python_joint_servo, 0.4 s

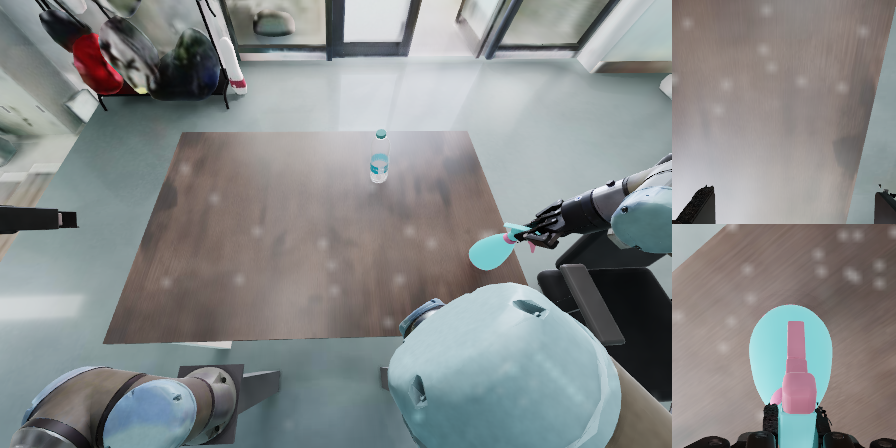R joints 32 -109 122 -99 -76 -109, 340 -474 215, 16 20 -97, -78 62 0, 20. L joints 81 -139 114 -94 -87 -8, 272 414 426, 48 -1 -88, -1 100 -1, 87. Camera 81 -4 754, 48 -3 -88, -3 -100 2
right.servo_j([0.553, -1.898, 2.125, -1.725, -1.322, -1.909])
right.gripper.move(0.020)
left.servo_j([1.420, -2.425, 1.988, -1.645, -1.517, -0.132])
left.gripper.move(0.087)

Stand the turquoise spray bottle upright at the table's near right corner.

right.servo_j([0.467, -1.819, 2.109, -1.765, -1.332, -1.998])
right.gripper.move(0.000)
